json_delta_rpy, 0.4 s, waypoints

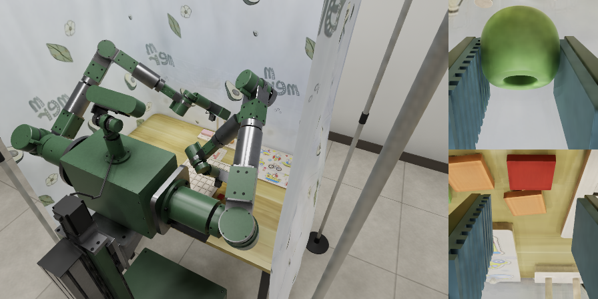R 395 -140 54, 65 -3 -76, 4 100 0, 32. L 627 -8 193, 69 -19 -70, 26 97 0, 26. Camera -395 -529 997, 66 34 -67, 46 -89 0

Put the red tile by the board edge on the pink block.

{"right": {"position": {"x": 3.3, "y": -0.7, "z": -15.4}, "rotation": {"roll": -0.3, "pitch": 0.2, "yaw": -0.1}, "grip": 0.37}, "left": {"position": {"x": 10.7, "y": -22.1, "z": -21.0}, "rotation": {"roll": -0.2, "pitch": 0.2, "yaw": -0.2}, "grip": 0.17}}
